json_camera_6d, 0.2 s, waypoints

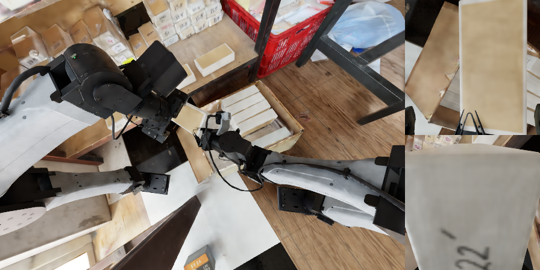R -15 -16 486, -71 -43 56, 62 1 79, 41. L -90 -54 412, 16 5 98, 50 -86 -4, 98. Camera 567, -15 -30 -94
{"right": {"position": [-0.015, -0.016, 0.486], "rotation": [0.342, -0.904, -0.257, 0.619, 0.011, 0.786], "gripper": 0.041}, "left": {"position": [-0.090, -0.054, 0.412], "rotation": [-0.850, -0.500, 0.169, 0.501, -0.865, -0.038], "gripper": 0.098}}

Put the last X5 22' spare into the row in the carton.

{"right": {"position": [-0.015, -0.016, 0.486], "rotation": [0.040, -0.812, -0.583, 0.710, -0.387, 0.588], "gripper": 0.015}, "left": {"position": [-0.087, -0.056, 0.412], "rotation": [-0.850, -0.499, 0.172, 0.498, -0.866, -0.050], "gripper": 0.098}}
